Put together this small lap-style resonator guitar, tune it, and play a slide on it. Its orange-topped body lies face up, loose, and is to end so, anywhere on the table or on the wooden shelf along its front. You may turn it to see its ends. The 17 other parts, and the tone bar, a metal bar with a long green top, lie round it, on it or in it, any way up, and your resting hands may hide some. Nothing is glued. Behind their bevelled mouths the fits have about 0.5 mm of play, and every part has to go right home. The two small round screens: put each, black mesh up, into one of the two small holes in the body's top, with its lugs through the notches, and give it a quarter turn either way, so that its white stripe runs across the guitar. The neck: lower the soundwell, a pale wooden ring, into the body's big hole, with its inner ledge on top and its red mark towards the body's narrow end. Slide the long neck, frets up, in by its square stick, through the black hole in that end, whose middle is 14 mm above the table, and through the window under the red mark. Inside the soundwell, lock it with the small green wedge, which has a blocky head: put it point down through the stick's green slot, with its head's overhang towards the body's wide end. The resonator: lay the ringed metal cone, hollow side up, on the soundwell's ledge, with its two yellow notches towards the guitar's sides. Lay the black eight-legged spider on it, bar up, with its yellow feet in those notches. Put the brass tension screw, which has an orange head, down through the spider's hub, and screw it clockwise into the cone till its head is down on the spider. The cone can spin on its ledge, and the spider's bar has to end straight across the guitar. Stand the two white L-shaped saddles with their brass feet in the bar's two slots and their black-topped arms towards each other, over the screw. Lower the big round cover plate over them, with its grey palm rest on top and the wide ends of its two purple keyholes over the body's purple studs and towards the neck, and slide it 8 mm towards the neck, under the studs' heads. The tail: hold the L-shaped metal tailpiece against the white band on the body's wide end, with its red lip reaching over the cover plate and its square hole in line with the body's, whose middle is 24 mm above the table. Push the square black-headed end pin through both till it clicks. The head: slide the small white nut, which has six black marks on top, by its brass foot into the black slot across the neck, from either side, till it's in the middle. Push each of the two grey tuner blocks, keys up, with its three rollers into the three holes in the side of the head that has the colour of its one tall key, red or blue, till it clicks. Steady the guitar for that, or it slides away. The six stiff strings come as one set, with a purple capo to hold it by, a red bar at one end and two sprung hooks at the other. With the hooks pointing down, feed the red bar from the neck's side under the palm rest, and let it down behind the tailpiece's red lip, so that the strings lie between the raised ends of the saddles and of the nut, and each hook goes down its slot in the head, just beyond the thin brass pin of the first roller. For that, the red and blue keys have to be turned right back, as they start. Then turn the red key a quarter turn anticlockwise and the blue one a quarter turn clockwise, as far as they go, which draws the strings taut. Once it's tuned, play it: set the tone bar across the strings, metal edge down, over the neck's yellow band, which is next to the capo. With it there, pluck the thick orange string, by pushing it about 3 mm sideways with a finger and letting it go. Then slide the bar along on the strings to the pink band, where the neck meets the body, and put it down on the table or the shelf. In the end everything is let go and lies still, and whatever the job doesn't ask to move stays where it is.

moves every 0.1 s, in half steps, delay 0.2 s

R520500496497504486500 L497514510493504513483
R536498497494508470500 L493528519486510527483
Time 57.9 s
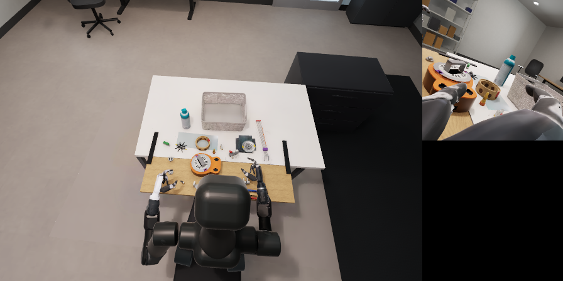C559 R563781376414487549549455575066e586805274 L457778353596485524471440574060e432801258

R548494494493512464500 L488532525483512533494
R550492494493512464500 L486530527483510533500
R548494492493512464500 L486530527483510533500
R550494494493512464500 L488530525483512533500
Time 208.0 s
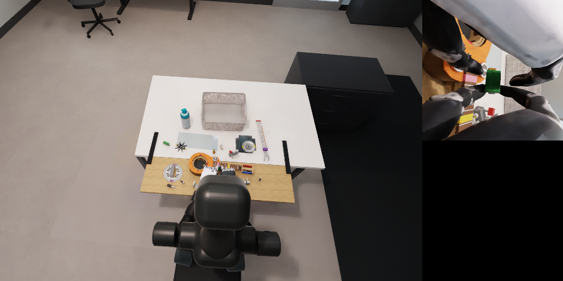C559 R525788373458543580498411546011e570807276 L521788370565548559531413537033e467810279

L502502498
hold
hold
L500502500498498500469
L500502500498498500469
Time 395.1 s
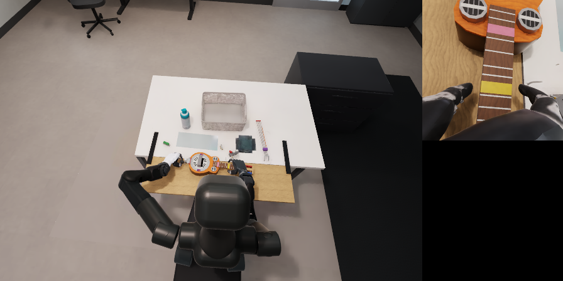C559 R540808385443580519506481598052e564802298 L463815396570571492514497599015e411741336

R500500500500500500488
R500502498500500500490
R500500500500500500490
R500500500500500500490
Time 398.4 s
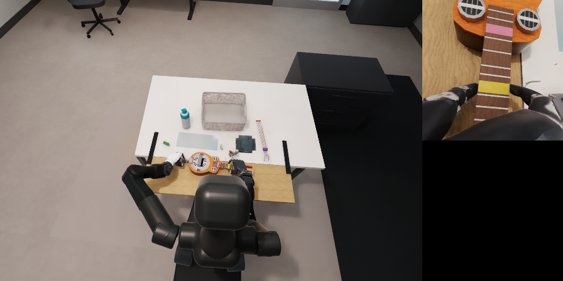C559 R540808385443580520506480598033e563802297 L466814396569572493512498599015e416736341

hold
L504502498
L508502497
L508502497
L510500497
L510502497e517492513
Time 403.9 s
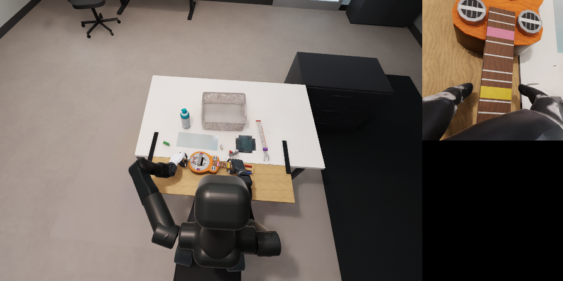C559 R539808386446581521507479598052e561801299 L471814396568573496509497600030e424730347

R511444533504488496500 L470458500499514490500
R499456562506478494500 L476472498497520486500
R497470564503480492500 L480488498497516486500
R497480568503484492500 L480492498497514488500e468518478
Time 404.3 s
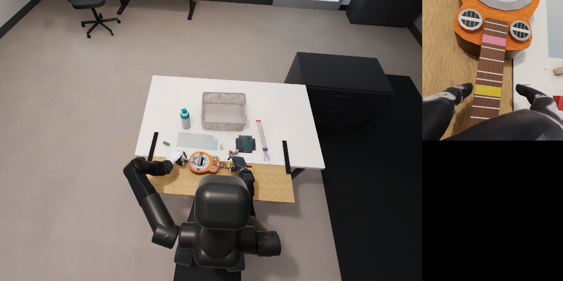C559 R539801390445582516499480598049e564797306 L469806395572568487520498598030e420727344

R492494573502482494500 L484496495497518486500e468526476
R490500577500482494500 L484492497499516484500
R498496552500490496500 L486498499499508490500
R496496552502494496500 L484500497499510490500
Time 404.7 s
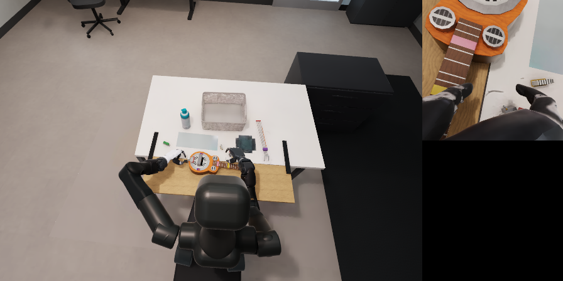C559 R537801403446584509486480597049e567789317 L466804395576560476532496595030e415729341

R489502565502492498500 L486496495499518486500e476542478
R486508571498492498500 L478498496499518484500e460572457
R488512571 L469488492500514478500
R485518569502500498500 L465480485500514472500
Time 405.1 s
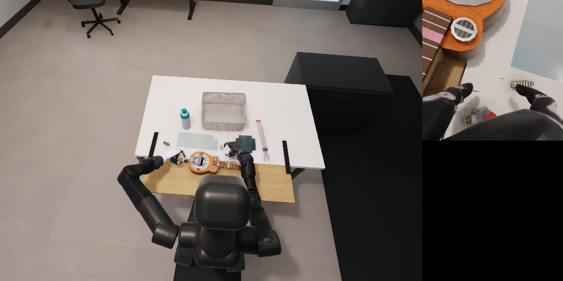C559 R535803415447585507481480596049e567780327 L465802394577554466544494590030e412736337

R490514545 L469484484500508476500e483656413
R490516523 L464464477510502475500
R487524517500502500500 L459446465518498474500
R489530511 L463446461520496478500
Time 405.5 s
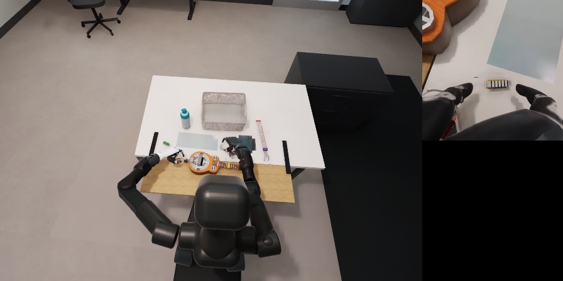C559 R533807425447584508482479596049e565769335 L463797393579547460551486585030e405752326

R492516505 L463460469527490490500
R492500501 L472476478530486502500e473524434
R496494502 L476492482531486510500e479522443
R498496502 L479500488531488510500
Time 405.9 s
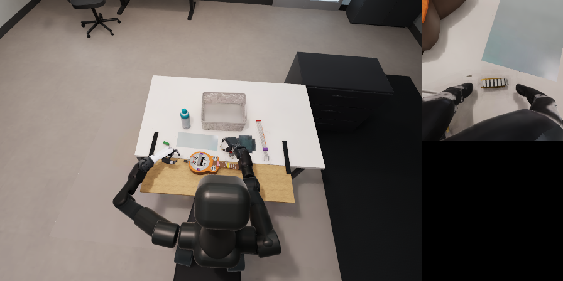C559 R532811426447585508483481597048e564764338 L457788389584548474545467583030e401762313

R498498500 L479506488531490512500
L479506490531490514500
L475502490533494511500
L471500488533496509500
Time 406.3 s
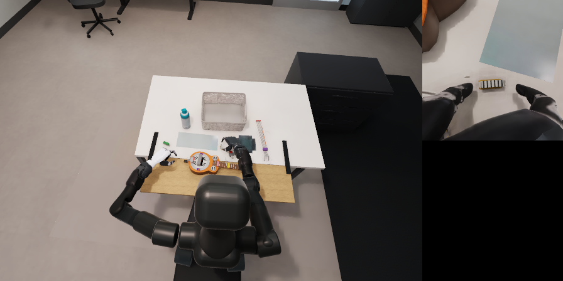C559 R532811426447585508483480597048e564764338 L453788388580560495542450576030e398765305

L461486483527488506500
L454478480520480502500
Re510496503 L464486481512486503500
Re510496503 L480488479504480506500e475472464
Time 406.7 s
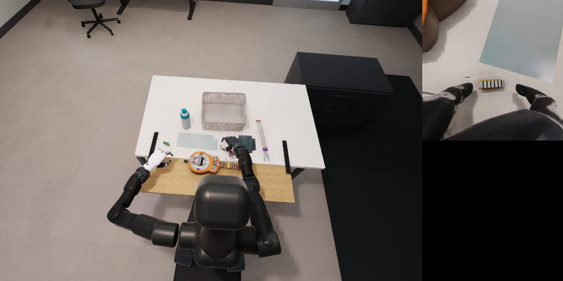C559 R532811426447585508483480596048e564764338 L446784386577562515539437567030e396765298

R512506501502500494500 L488482481501472508500e475470462
R510500503 L500486476498482506500
R504500502 L498492478497480508500
L491492485497472510500
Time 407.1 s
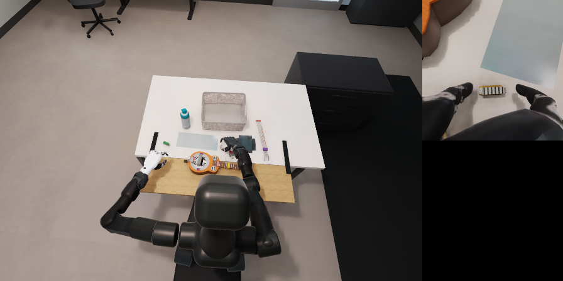C559 R530810426447584508481480596048e564764338 L443780384570565528531436570030e392762291

L499494486498482506500
L501494488496482506500
L495496490495472510500
L501492490497482508500e523550484
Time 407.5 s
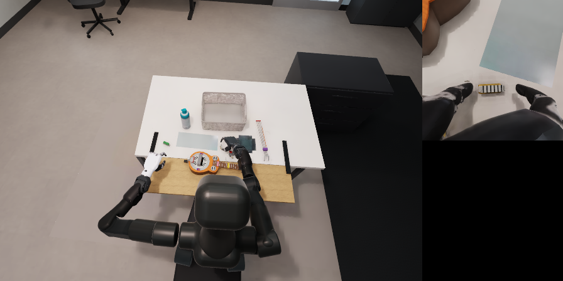C559 R531810426447584508482479596048e564764338 L441779382560570539521439576030e392764288

L505492490496484502500
L497494492494474504500
L501492492498476496500e596620492
L507494493501490490500
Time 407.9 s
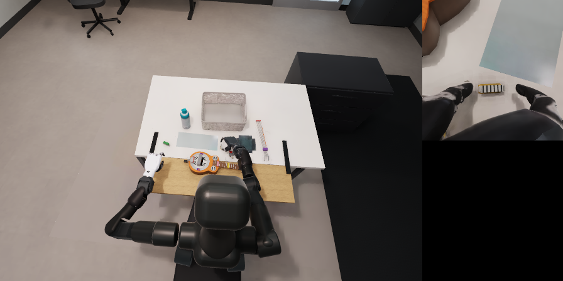C559 R531810426447584508482479596048e564764338 L439778381544577545515444581030e399775286

L504498498
hold
hold
hold
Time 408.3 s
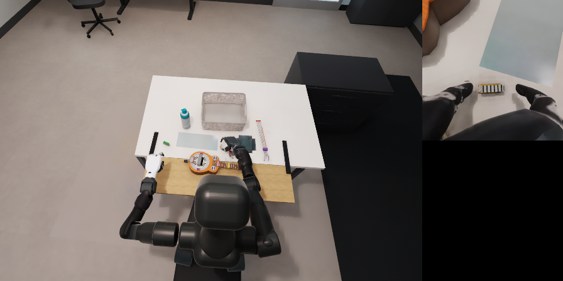C559 R531810426447584508482479596048e564764338 L440777381546575548508443581030e408786285

hold
R500508500
R502514502500500498500
R500516500
R492510501
R488508501
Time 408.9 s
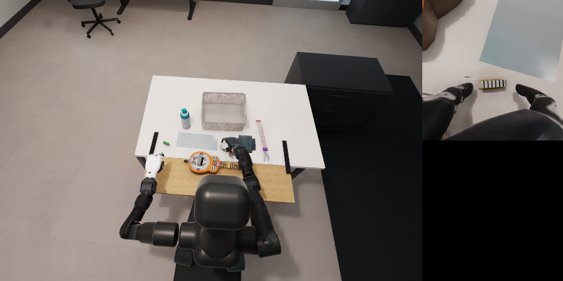C559 R533813427447584509484480597048e564762339 L440777381546575548509443582031e408786285

R486504497
R486500497
R490498499
R492498499
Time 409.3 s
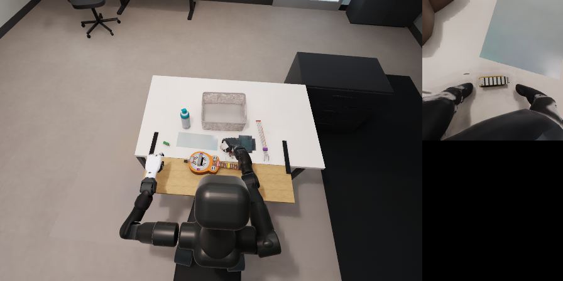C559 R533815426448585509484480597048e562758341 L440777381546575548509443582031e408786285

R492500499
R494500498
R494500500
hold
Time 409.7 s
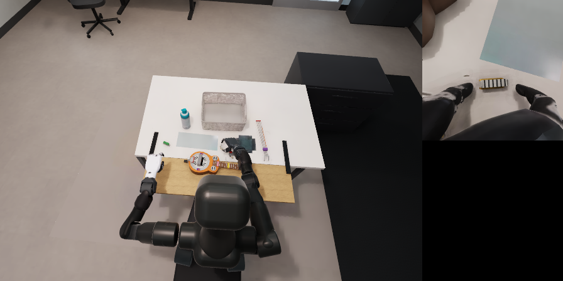C559 R532815426448585509483480596048e562758341 L440777381546575548509443582031e408786285

hold
hold
hold
R500504502502502498500
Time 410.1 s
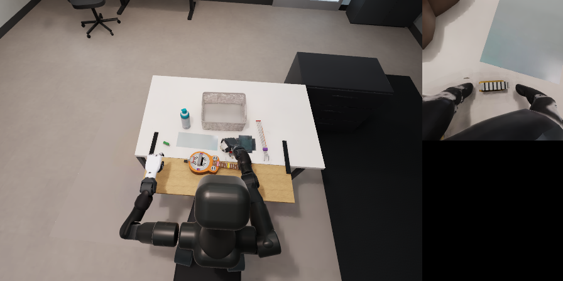C559 R531815426448585509483480596048e561758341 L440777381546575548509443582031e408786285

R498508502504502496500
R496510500504502496500
R496508500504502496500
R500506498e507532485
R500506498e509530487
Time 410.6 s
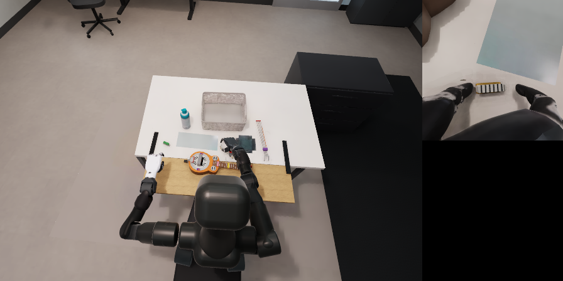C559 R530815427450586512483477596048e561759340 L440777381546575548509443582031e408786285

R500504498501506508500
R504506496e508508497
Re506502500
R510506499501498490500e502496502
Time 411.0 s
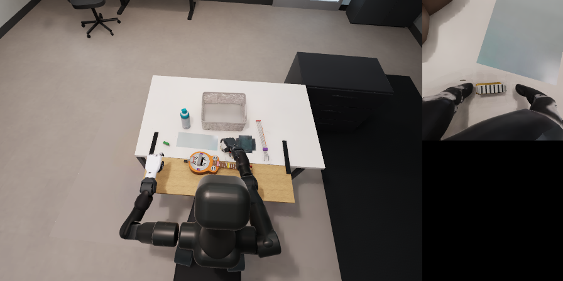C559 R528815426447584512485477596048e561762339 L440777381546575548509443582031e408786285

R512500503e500496502
R506498504
R506498504
R504500502
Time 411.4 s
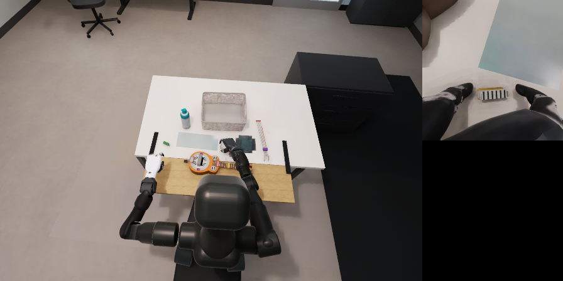C559 R529815426450586512483476596048e561763339 L440777381546575548509443582031e408786285

hold
hold
hold
hold
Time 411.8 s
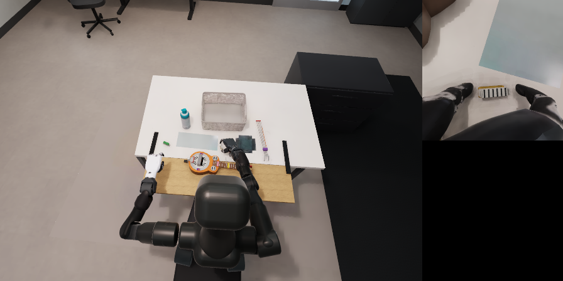C559 R529816426451586512483477596048e562763339 L440777381546575548509443582031e408786285

hold
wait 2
R502498502
R504498502
hold
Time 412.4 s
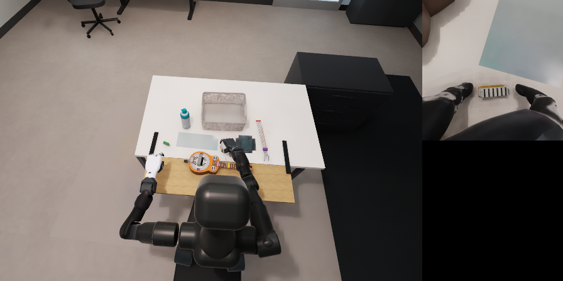C559 R530816426451586512483477596048e562763339 L440777381546575548509443582031e408786285

Re496490504
Re496490504
R504502500
R504502502
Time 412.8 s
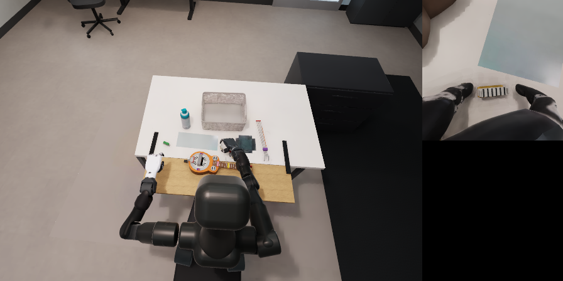C559 R530816426450586512483477596048e562762339 L440777381546575548509443582031e408786285

hold
hold
R494496500
hold
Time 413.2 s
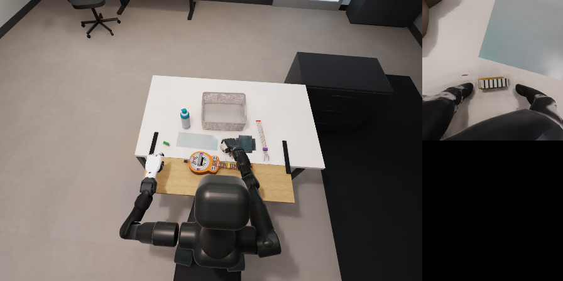C559 R532816427452587512484478596048e562761340 L440777381546575548509443582031e408786285

hold
hold
hold
hold
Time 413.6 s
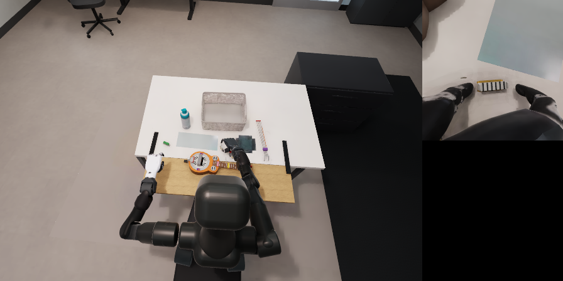C559 R531816427451586513484477596048e562761340 L440777381546575548509443582031e408786285

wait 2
R498500498
hold
Re498498500
R502506498e496496502
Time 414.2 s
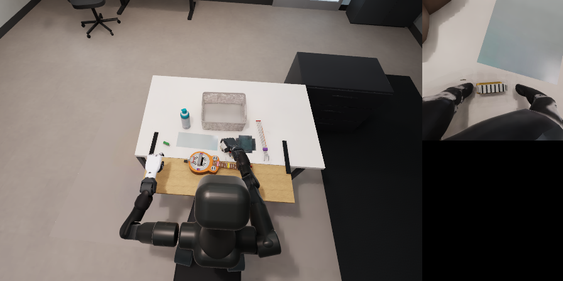C559 R529814427450586513483476595048e562761340 L440777381546575548509443582031e408786285

R504504500
hold
hold
hold
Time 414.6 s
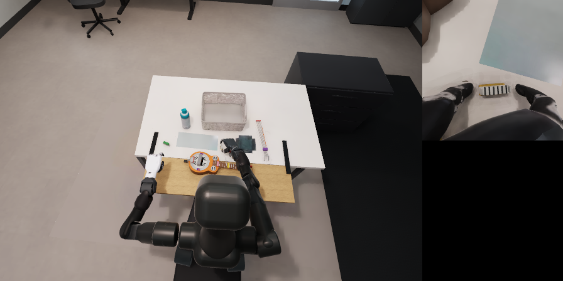C559 R530816426451586512483477596048e562761340 L440777381546575548509443582031e408786285

hold
hold
hold
R502500500500500502475
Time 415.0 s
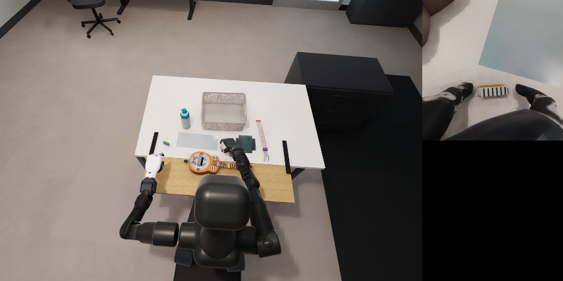C559 R530816426451586512483477596048e562761340 L440777381546575548509443582031e408786285

R502500500500500502475
R502500500500500500492
R500500500500500500492
R498500500500500500492
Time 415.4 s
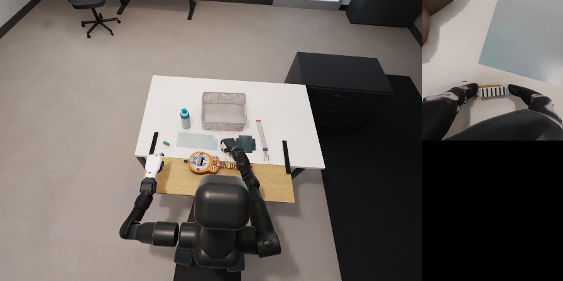C559 R530816426451586512483477596033e562761340 L440777381546575548509443582031e408786285

hold
hold
hold
hold
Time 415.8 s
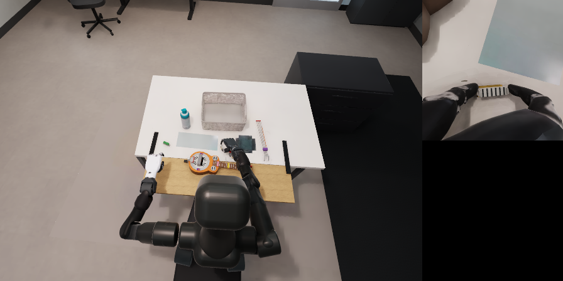C559 R530816426451586512484477596033e565763339 L440777381546575548509443582031e408786285

R501478492500498502490
R503456486
R521440464504492504490
R538440445502486506490
R553442430506488506490
R560444425510494505490
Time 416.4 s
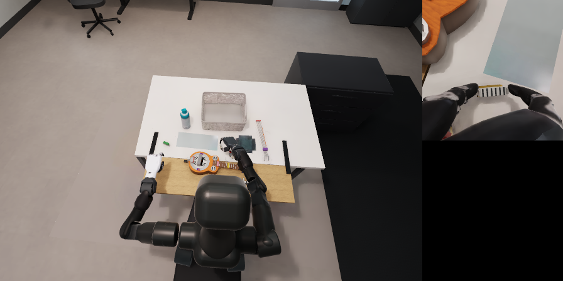C559 R529803420447584509477476594033e577769334 L440777381546575548509443582031e408786285

R554456427510500505490
R551470436510504503490
R541478441508506501490
R539484437510512501490e523554436
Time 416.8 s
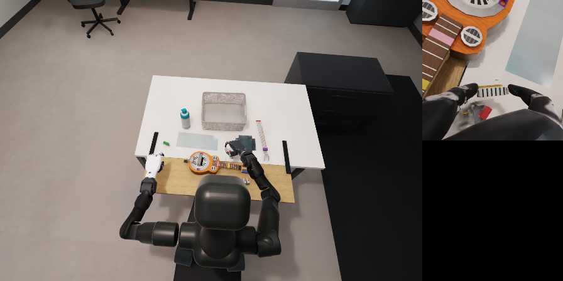C559 R538793406444582514476468592033e593777324 L440777381546575548509443582031e408786285

R539486435512516501490e508564427
R531494431509516507490
R524504428506520506490
R530508425506526502490
